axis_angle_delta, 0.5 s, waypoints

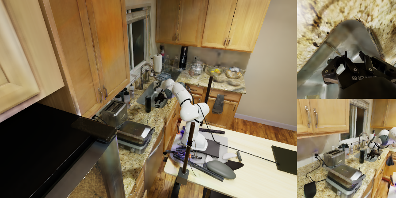R 507 -590 -3, 29 9 -95, 67 69 27, 50. Camera -59 1104 1226, 32 -78 -55, -93 -38 0

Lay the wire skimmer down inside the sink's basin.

position: -4.0 1.6 14.0; rotation: -0.83 0.04 0.56 5.0; gripper: 8.5
